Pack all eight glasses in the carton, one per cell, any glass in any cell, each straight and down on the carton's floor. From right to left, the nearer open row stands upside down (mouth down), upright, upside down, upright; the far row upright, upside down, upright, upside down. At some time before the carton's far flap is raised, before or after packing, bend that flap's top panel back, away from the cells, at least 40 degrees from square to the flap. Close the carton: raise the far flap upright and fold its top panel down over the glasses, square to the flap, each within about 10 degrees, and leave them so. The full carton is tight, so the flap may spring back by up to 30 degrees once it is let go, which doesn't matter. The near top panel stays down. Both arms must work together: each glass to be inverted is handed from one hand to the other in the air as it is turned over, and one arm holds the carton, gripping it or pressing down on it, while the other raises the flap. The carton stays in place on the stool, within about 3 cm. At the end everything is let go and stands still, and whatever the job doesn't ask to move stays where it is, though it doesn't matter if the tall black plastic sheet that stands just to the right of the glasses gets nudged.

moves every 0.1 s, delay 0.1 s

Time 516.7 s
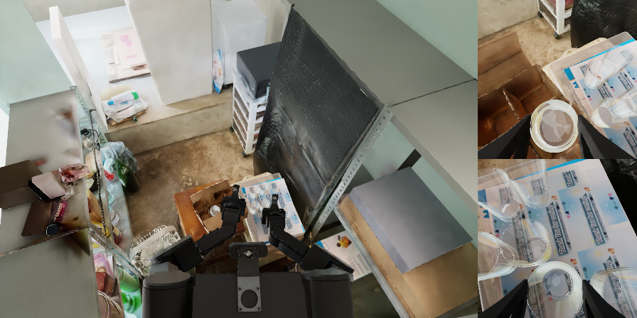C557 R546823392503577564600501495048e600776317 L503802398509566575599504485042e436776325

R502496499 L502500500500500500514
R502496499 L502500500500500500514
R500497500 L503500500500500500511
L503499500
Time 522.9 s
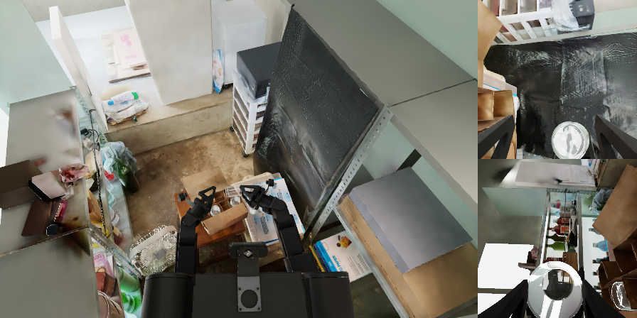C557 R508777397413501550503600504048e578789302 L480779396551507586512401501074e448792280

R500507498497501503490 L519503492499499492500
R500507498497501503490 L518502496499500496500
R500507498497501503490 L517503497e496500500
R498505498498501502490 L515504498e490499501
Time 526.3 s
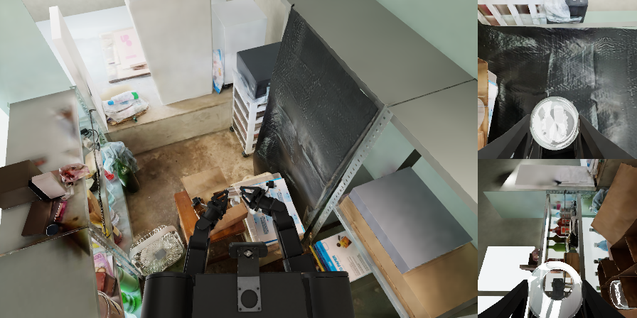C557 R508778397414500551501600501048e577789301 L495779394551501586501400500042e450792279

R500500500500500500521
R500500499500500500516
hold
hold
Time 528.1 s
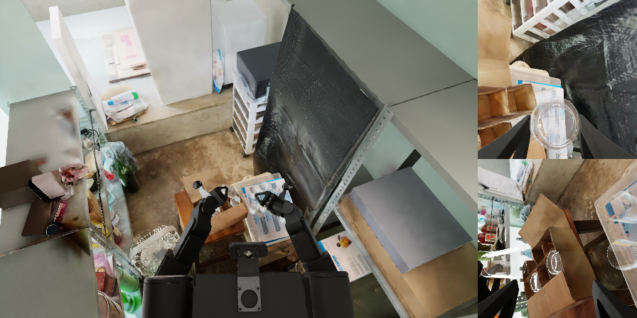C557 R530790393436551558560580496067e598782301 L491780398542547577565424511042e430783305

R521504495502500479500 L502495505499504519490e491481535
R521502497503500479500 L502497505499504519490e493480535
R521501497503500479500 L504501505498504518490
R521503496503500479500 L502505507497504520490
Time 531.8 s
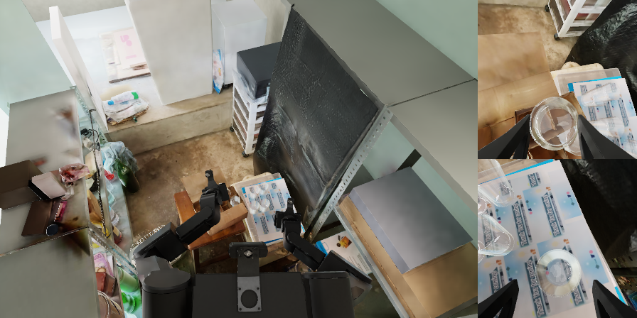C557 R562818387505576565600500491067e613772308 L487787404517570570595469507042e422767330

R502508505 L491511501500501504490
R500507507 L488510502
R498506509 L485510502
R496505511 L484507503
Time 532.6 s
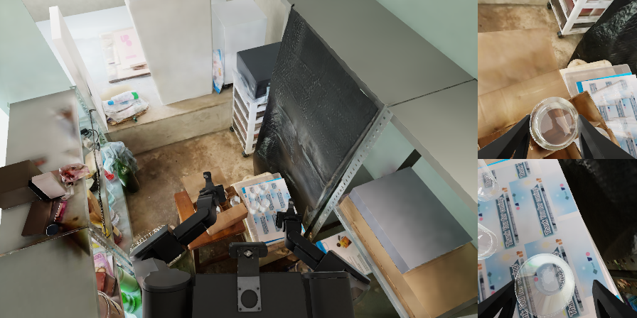C557 R564825388507577563600499491067e612773308 L483792405517570569596472505042e419767327

R494494507 L491506500501502503490
R494494507 L495506499503504505490
R494494507 L495507498502503506490
R496494507 L497507498502505507490
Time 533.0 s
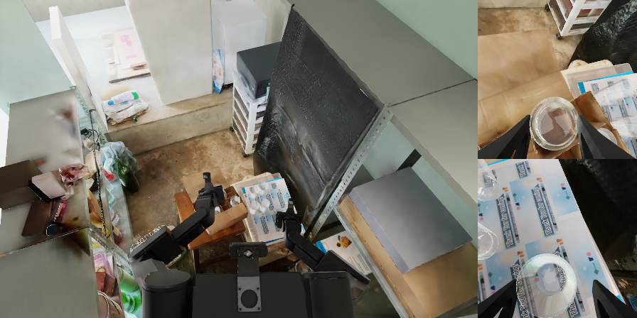C557 R564825389506577563600499491067e611773308 L483792405518568571596474501042e418767326

R498496505 L498508499503507508490
R499498502 L496508499501505507490
L494508498499501505490
L492507499499500503490
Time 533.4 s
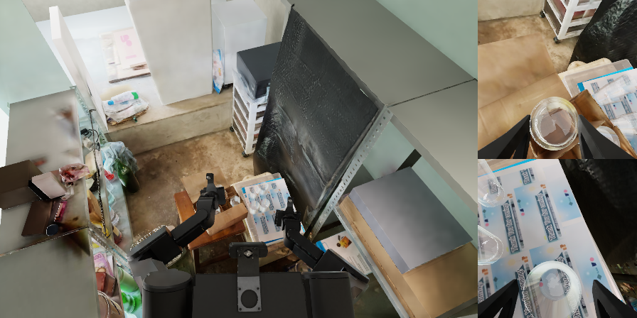C557 R563824390506577564600500491067e611773309 L484792405519566573598479493042e417766326

L493508498498500503490
L492507499499499503490
L492507499499500503490
L493507498498500502490
L493507499
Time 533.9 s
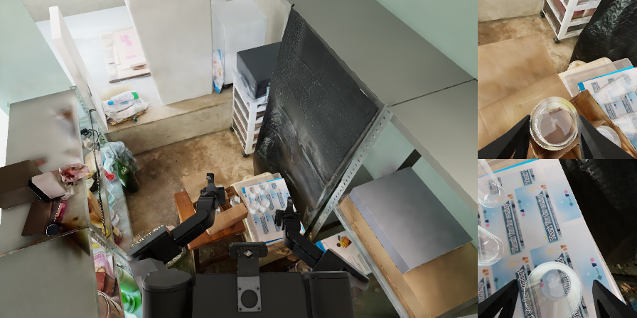C557 R563824390506576564600500491067e611773309 L484793405519566572598480493042e417766326

L494506499
L497501500
L502494501
L503494501
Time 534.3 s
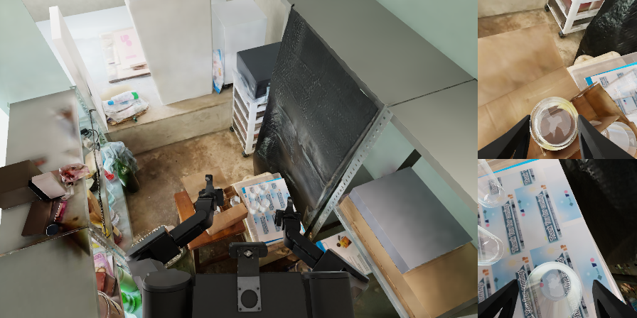C557 R563824390506576564600500491067e611773309 L482796405517569571598482494042e416766326

L502495501
L503495501
L502495501
L502496501
L502498500
hold
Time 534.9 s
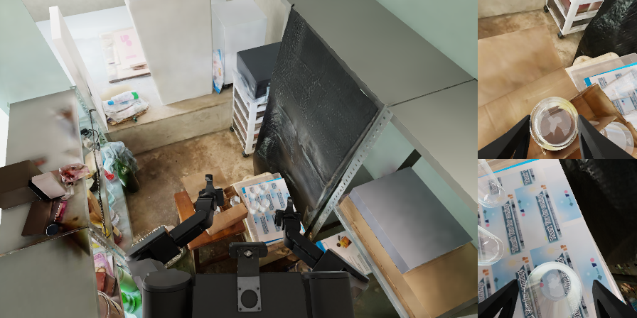C557 R563824390506576564600500491067e611773309 L482795405517568571598482494042e416765326

hold
L503502499502504503490
L504506498504508507490
L504509497504510509490
L500510499503510510490
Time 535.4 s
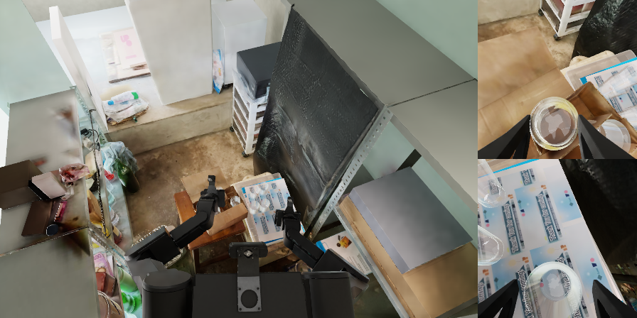C557 R563824390506576564600500491067e611773309 L485795404520566572598485486042e415765326

L501510500504510510490
L501511500503510510490
R500500500500500499472 L500511499503510510490
R500500500500500499472 L500510500504510510490
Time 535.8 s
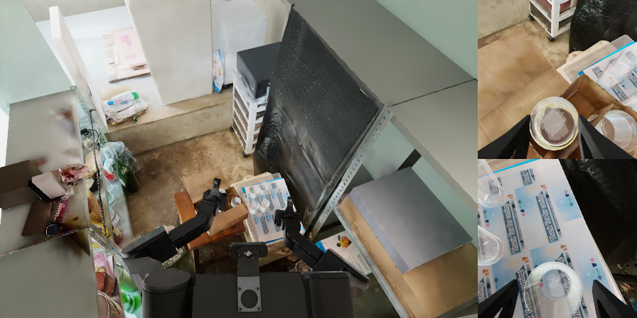C557 R563824390506576564600500491061e611773309 L487798403524565572596497471042e413763328

R500500500500500500484 L500513499502505507490
R500501500500500500490 L500515498500501504490
R500496499500500500490 L501511499
R501491499499500500491 L499508499
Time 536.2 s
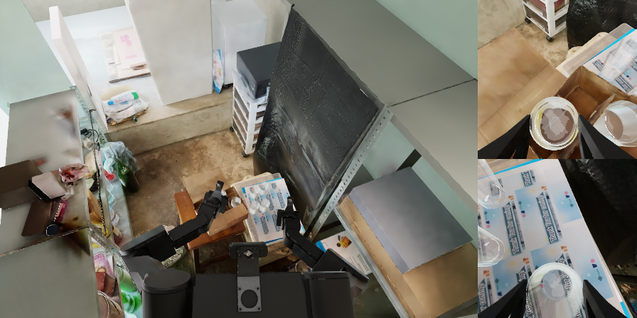C557 R563824391506576564600500491050e611773309 L487801403524565572594504465042e413761329

R501477500 L500506499500500501514
R501462503 L500506499500500501514
R498454505503498501490 L500506498499500501511
R502454505503499503490 L500507498
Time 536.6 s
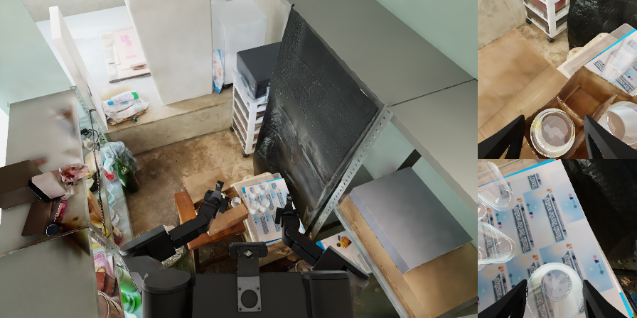C557 R560816390505578562599502490050e611771311 L487801403524564573594505465054e413761329

R503467502503499502490 L501506498
R497475503502498508490 L501490497499500497520
R493479503501498515490 L502473497499499494520
R493477506501499518490 L502468498499497486511
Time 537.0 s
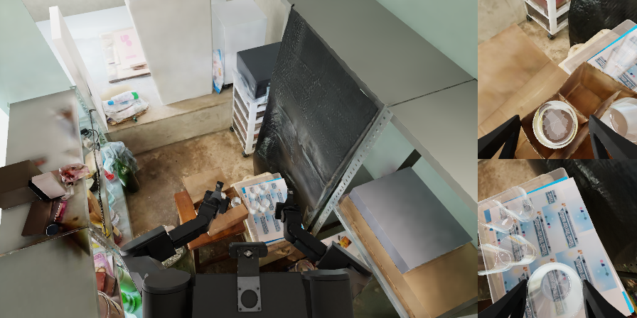C557 R557805391495578562599512493050e614769313 L487801402524566572594503466068e412762328

R492479504501499519490 L501472500500496481500e493509482
R489486499500499519490 L494483499499494481500e494514475
R489487499499499519490 L495491495497494481500
R483485501499498520490 L497488496499495481500
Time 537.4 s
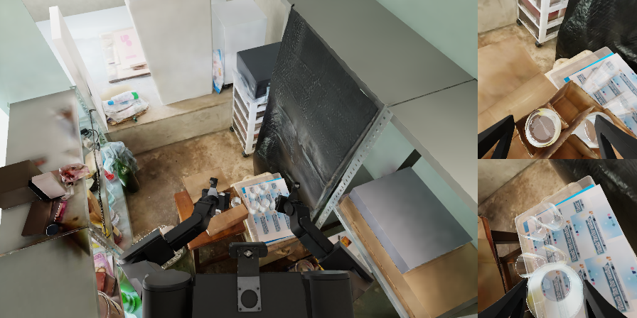C557 R552797394473574562593538496050e614770310 L488793401535560572594479472074e411765322

R483483502500499519490 L497485498499495481500
R485486501500499519490 L497486497498495481500
R484488500499498520490 L499486497499495480500
R484491501499499520490 L501485497499495480500
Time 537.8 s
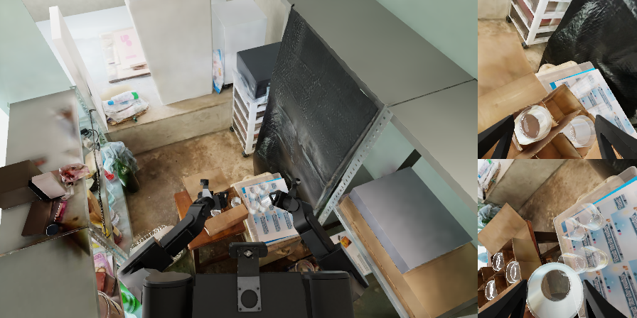C557 R544789396451563560579562500050e611774307 L487790400544551574587455479074e411770313

R484492502498500519490 L500487496498495480500
R482496500497500519490 L499486497499495480500
R480497500498499519490 L498487497499495480500
R477500499497499520490 L498488496498495480500
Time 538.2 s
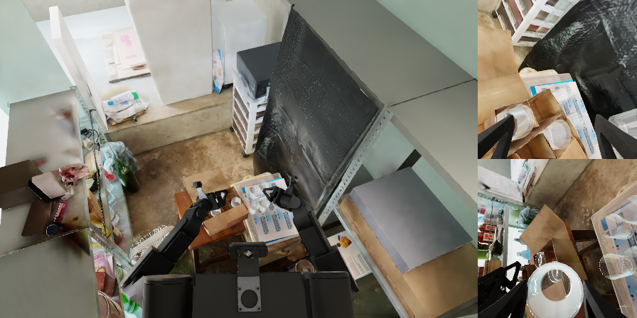C557 R535782397433547558559581503050e604779305 L487787399551540576572433486074e413775305

R476502499497499520490 L497488497499495480500e515516475
R473503499497499519490 L496488496499495481500e516516474
R472505499497499519490 L495491496498494480500
R470505498497498520490 L493492496498494480500
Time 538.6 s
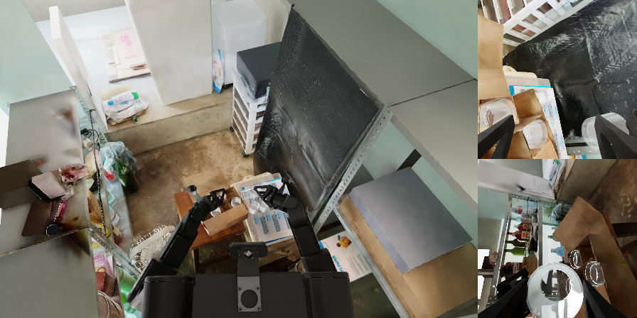C557 R523778397421527554534594504050e593784303 L486783397556527579552415492074e418780295

R471507498496498520490 L492493496498494481500
R472508498496499519490 L491494495498494481500
R472507499496499519490 L491495495498495481500
R484509498496499511490 L490497496497494481500
